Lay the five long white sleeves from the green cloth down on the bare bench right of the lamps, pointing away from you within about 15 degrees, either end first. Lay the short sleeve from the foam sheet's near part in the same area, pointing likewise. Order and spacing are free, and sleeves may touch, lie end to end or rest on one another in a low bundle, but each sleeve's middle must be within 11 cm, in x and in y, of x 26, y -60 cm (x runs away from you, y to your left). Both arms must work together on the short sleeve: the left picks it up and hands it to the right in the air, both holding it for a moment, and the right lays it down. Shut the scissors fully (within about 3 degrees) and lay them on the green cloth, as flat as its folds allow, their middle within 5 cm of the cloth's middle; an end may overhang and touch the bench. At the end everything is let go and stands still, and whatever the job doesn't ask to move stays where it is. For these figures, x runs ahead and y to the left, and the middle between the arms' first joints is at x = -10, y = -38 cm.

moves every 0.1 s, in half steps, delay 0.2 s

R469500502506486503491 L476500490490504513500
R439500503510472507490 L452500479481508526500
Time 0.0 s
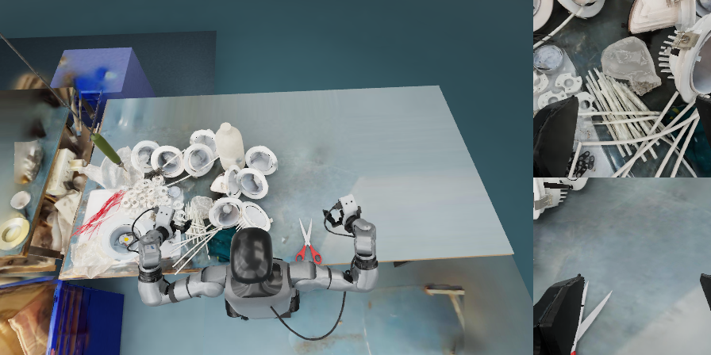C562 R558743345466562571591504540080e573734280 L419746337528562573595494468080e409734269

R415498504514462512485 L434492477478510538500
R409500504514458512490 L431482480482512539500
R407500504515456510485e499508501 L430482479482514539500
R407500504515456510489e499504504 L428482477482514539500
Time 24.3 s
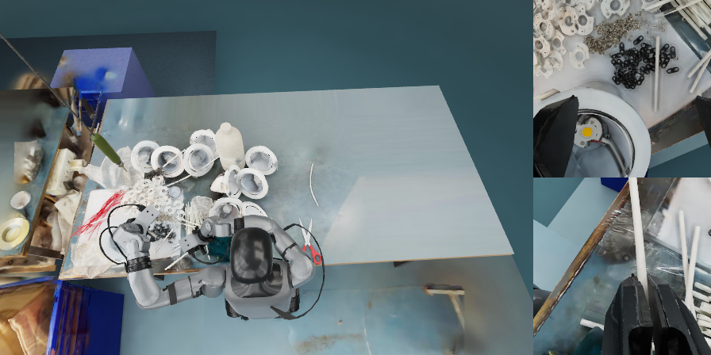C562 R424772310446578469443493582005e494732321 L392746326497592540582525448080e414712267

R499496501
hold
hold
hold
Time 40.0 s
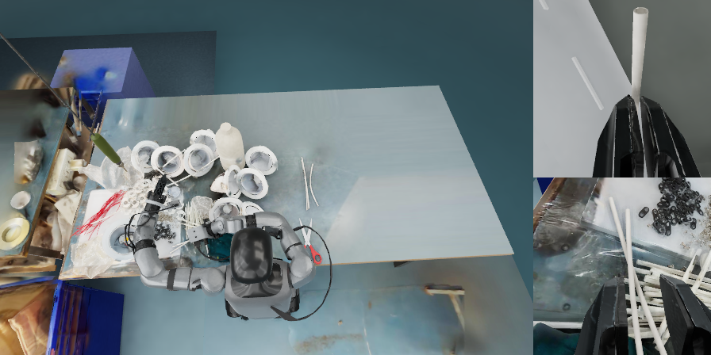C562 R423772323426567492465472590023e502737326 L406724369526477594455583533004e410721284

R485512495 L497496500
R485512495501498499500
R485512495
R489508497
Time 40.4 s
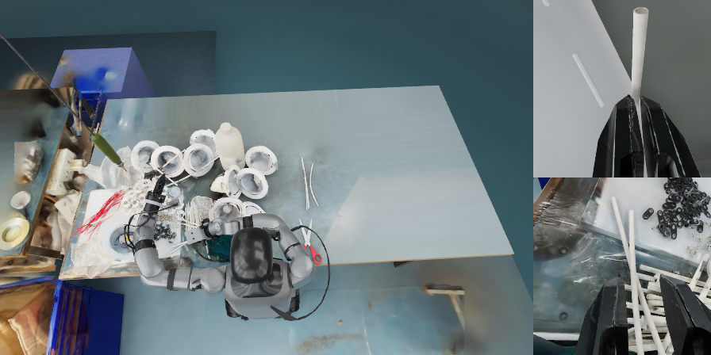C562 R421774323427568492464472589023e500738325 L405723369526476594455583533004e410721284

R493504498
R496502499
R494502497
R494502497
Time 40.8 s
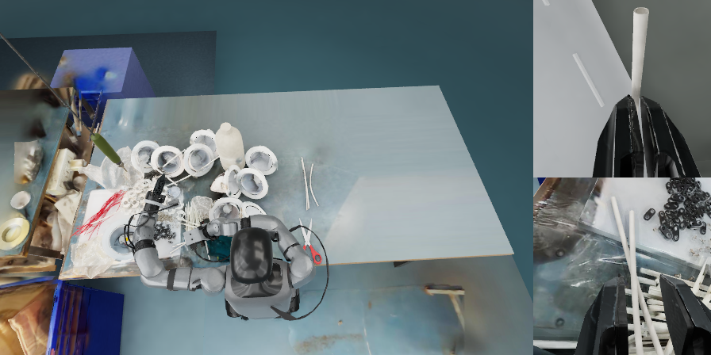C562 R420775323427568492464472589023e499738324 L405723369526476594456583533004e410721284

R496502496
R497500497
hold
hold
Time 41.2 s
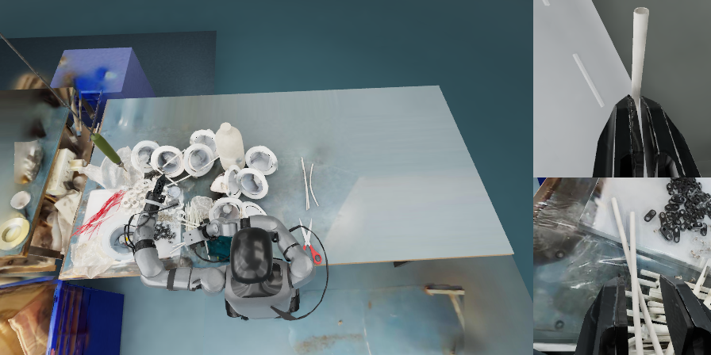C562 R420775322427568492464471589023e499738324 L405723369526476594456583533004e410721284

hold
R494516500
R487534498
R484544504
R483544508
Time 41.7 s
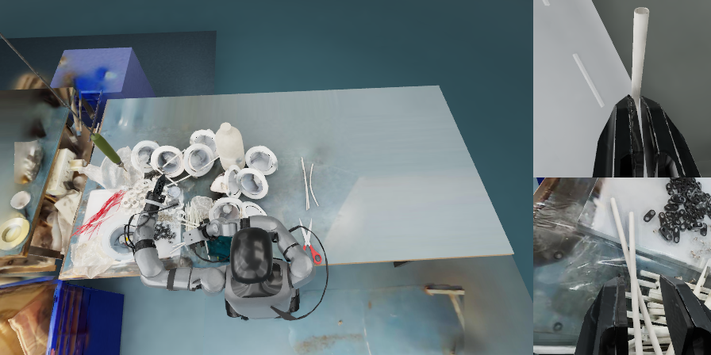C562 R419777322427568492464472589023e498739323 L405723369526476594456583533004e410721284

R489534508
R496528513
R499516504
R499510501
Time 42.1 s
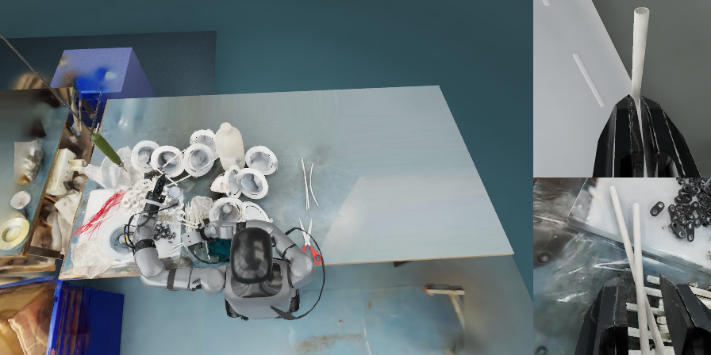C562 R416783323426567493465471589023e495742320 L405723369526476594456583533004e410721284

R500506500501498499485
R500504497501498499485
R497504497501498499483
R493504493500498500491
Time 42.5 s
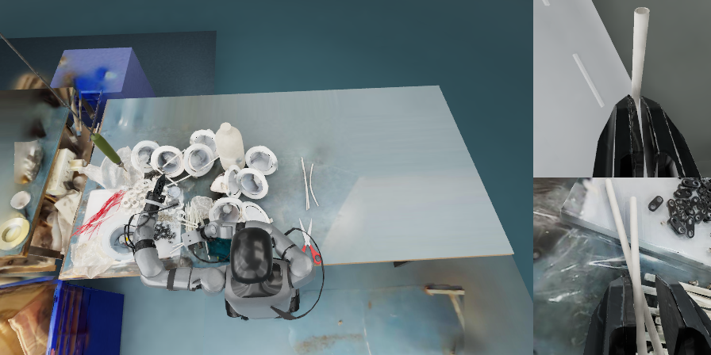C562 R416784324426567493465471589009e494742319 L405723369526476594456583533004e410721284

R492504494500500497496
R493504496
R492490489
R490476481
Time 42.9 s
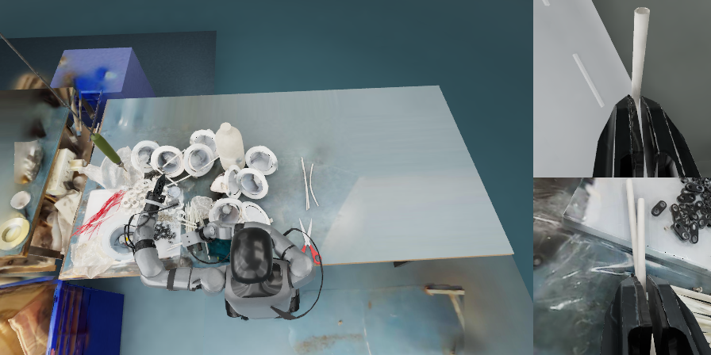C562 R415785323427568492465472589005e493741318 L405723369526476594456583533004e410721284

R498438483
R505410485
R507430490
R507470496
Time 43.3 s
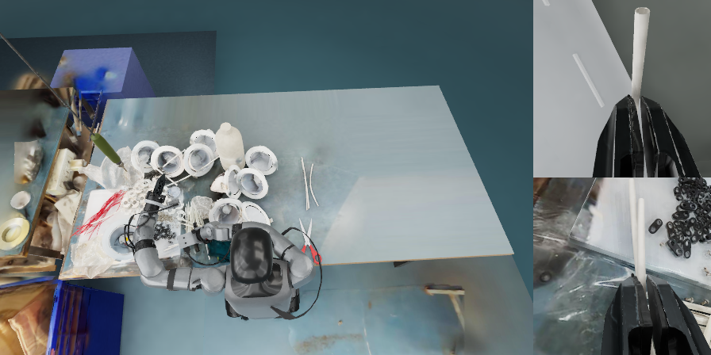C562 R413775320427568493464470588005e492738318 L405723369526476594456583533004e410721284

R503494497
R501496501
R501498504
R501498504
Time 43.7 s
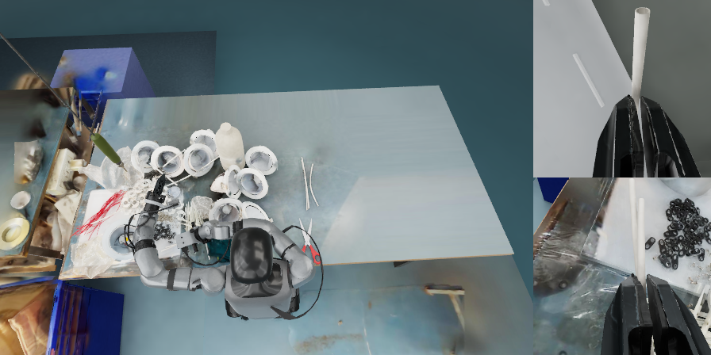C562 R414772319427568492463471588005e493735320 L405723369526476594456583533004e410721284

hold
hold
hold
R526468519497496500496
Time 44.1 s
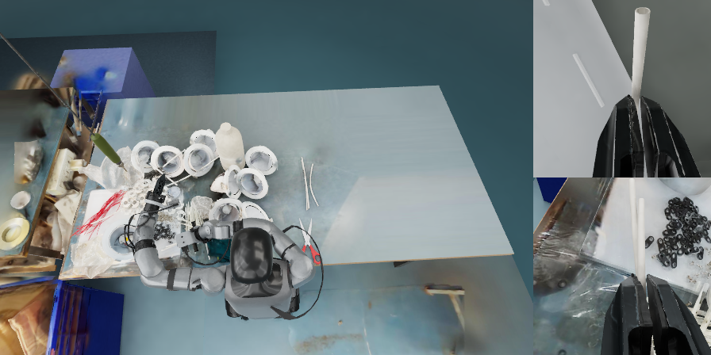C562 R414772319427568492464471589005e495734322 L405723369526476594456583533004e410721284

R552436536494494500496
R571416551493494498496
R570414530489488497496
R572416531490490498496
R574418540489494500496
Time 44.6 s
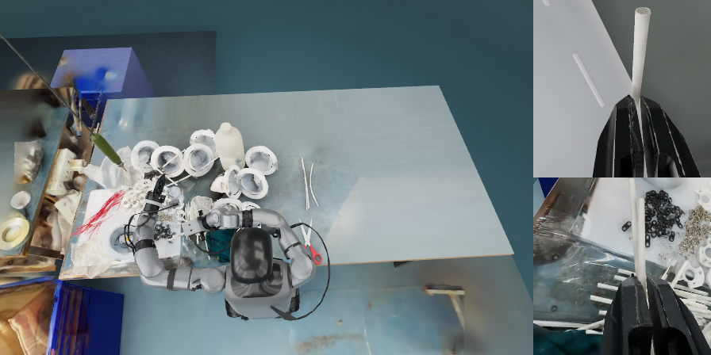C562 R425759329428568489462474589005e503729328 L405723369526476594456583533004e410721284

R570434535490500504496
R563450528491504505496
R559460529493508507496
R563472537493516510496
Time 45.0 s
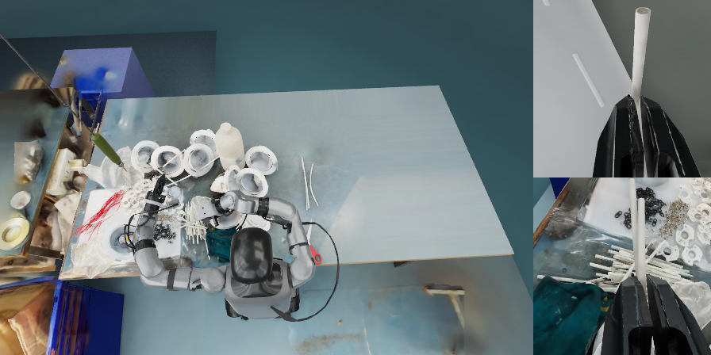C562 R438747336427567486462478590005e515723332 L405723369526476594456583533004e410721284

R564478538493522513496
R567482538494524514496
R563486537495526515496
R564490538495530518496e564542491
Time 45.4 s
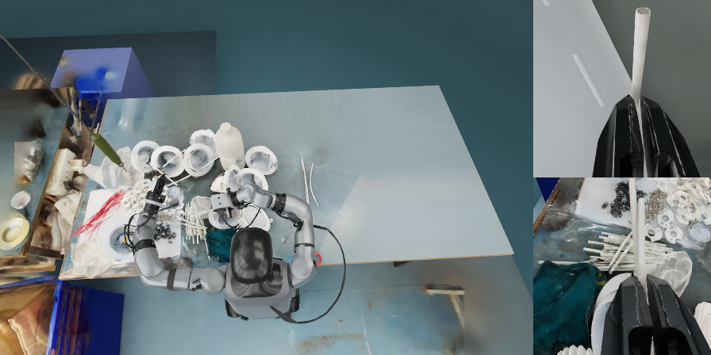C562 R450744344422562493475480595005e527725333 L405723369526476594456583533004e410721284

R564496538494536520496e562550487
R567496541497538520496
R567498544498542521496
R564500541500540523496
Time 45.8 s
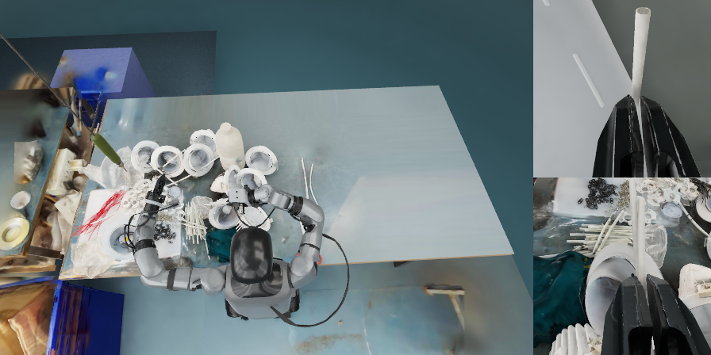C562 R462745351416554508498483598005e539732331 L405723369526476594456583533004e410721284

R561502538500540523496
R563500539500540523496
R563502539498540521496
R566500542498542521496
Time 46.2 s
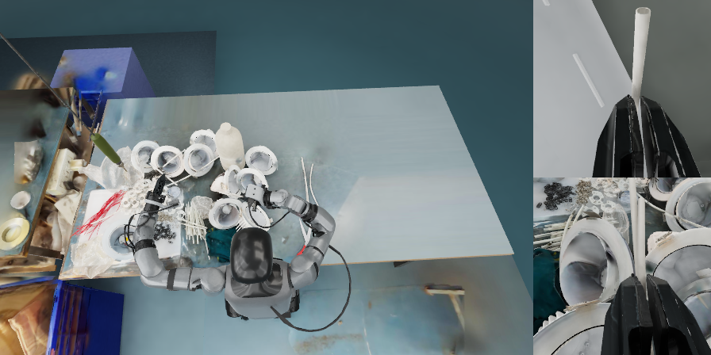C562 R474747358415545529525486596005e549740325 L405723369526476594456583533004e410721284

R566502542498542521496
R567506544495542521496
R567510547495542518496
R567512547494542517496e509536466
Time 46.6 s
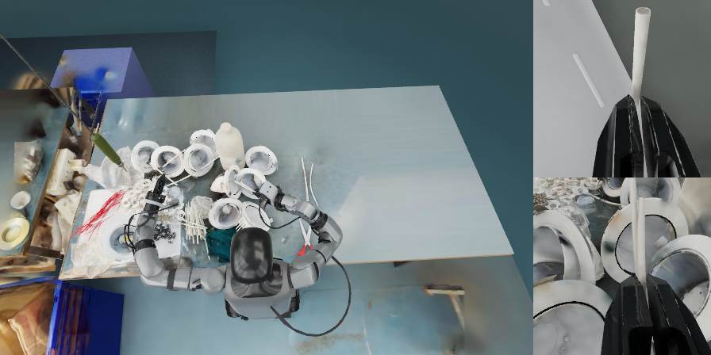C562 R486750365421537549550493586005e555747317 L405723369526476594456583533004e410721284

R568518548493540515496e505534470
R570522547488540514496
R571530548486540511496
R567532547483540511496
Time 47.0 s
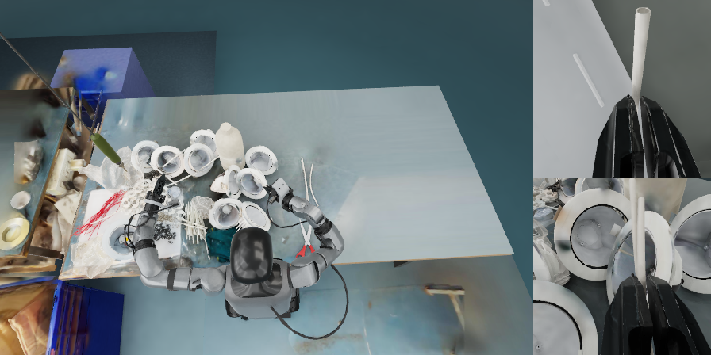C562 R498754372432534565569503572005e557752312 L405723369526476594456583533004e410721284

R563538545480538511496
R561542544477538508496
R560550542474536505496
R556556541472534505496
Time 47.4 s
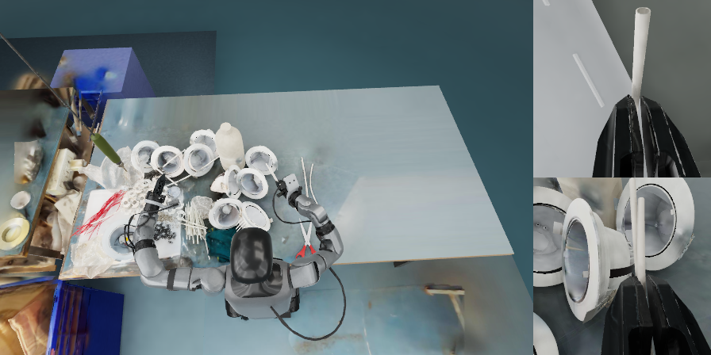C562 R509759381447538576584513552005e556754311 L405723369526476594456583533004e410721284

R554554542470532504496
R554554542469532505496
R552556539470530504496
R545552532473528504496
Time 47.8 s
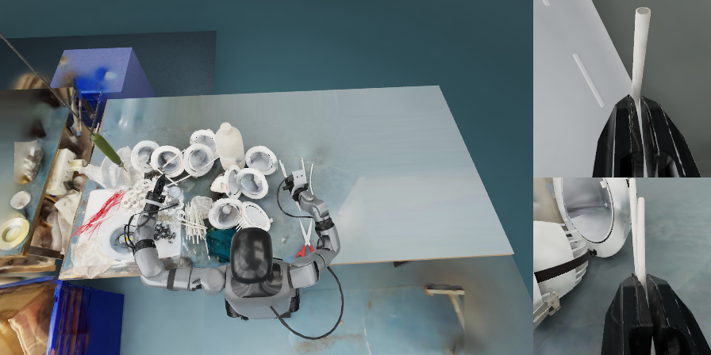C562 R520769388462550578593522531005e554755313 L405723369526476594456583533004e410721284

R533542523479520501496
R521542513486512500496
R513540507492508500496
R504536507494504500496
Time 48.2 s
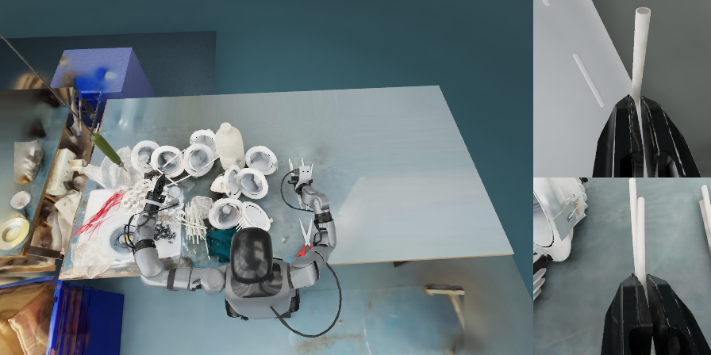C562 R526776393472560575595527514005e551754317 L405723369526476594456583533004e410721284

R504532504
R503528503496502499496
R499518504
R500520503
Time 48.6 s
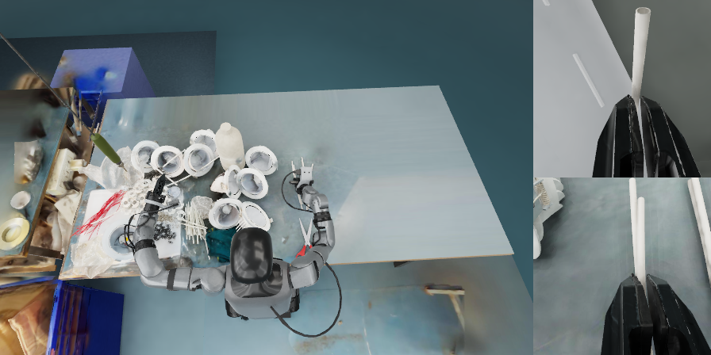C562 R528781394474562574596527511005e550754317 L405723369526476594456583533004e410721284

R500518503499500499496
R500520503
R496516501497500500496
R496508501
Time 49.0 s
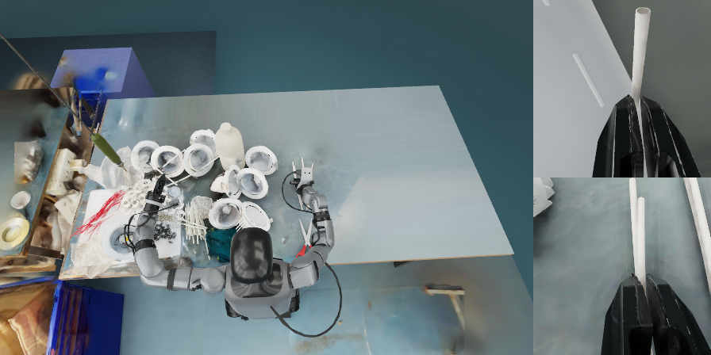C562 R529785394475563574596528509005e550754317 L405723369526476594456583533004e410721284

R493502501
R493496501
R493496501
R493496501
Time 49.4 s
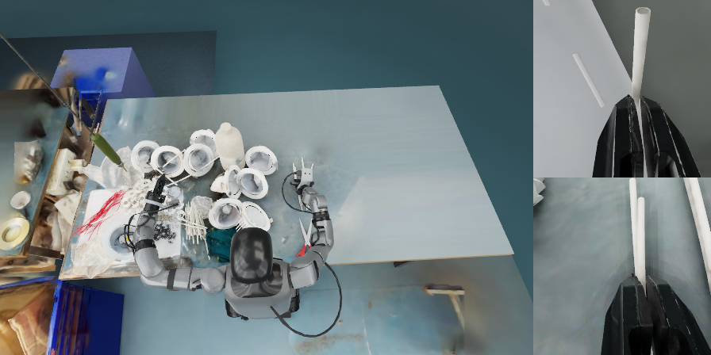C562 R529786394476564573596528508005e549755317 L405723369526476594456583533004e410721284

R493498501
R494498500
hold
hold
